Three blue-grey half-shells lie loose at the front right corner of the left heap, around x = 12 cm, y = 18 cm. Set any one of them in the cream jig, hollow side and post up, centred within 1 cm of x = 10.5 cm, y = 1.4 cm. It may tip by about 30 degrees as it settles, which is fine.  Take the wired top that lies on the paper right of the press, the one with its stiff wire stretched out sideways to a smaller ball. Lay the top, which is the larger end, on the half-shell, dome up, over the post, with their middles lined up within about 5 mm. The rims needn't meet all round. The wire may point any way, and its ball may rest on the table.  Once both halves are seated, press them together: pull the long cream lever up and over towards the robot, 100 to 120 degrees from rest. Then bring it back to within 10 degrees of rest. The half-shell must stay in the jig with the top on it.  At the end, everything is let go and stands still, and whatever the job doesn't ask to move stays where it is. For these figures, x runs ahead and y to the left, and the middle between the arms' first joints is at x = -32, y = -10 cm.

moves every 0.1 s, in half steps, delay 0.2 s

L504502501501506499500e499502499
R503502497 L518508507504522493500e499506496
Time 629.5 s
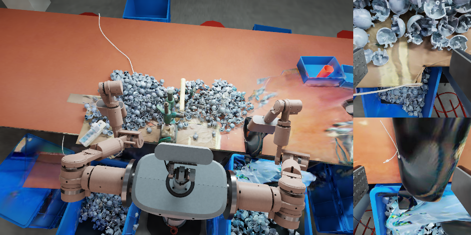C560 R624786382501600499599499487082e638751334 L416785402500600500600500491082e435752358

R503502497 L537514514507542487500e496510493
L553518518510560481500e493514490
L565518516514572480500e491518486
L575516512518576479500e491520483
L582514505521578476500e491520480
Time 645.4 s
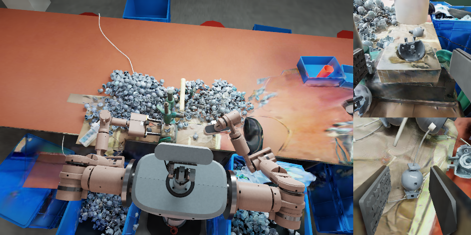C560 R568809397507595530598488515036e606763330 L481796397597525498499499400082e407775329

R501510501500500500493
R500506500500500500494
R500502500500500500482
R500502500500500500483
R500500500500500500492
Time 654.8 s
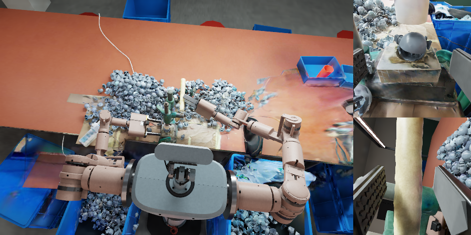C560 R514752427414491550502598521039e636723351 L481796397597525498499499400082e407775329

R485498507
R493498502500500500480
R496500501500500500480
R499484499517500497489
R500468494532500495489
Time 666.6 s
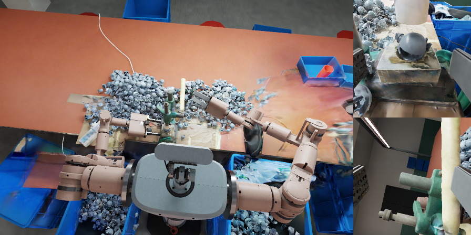C560 R528736419414491550501598521081e655717343 L481796397597525498499499400082e407775329

hold
hold
hold
hold
hold
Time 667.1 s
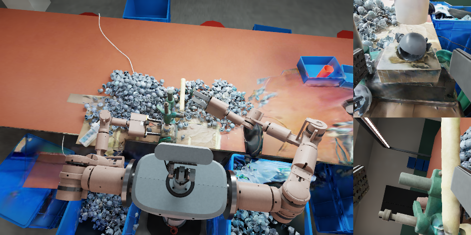C560 R528736419414491550501598521081e655717343 L481796397597525498499499400082e407775329

done
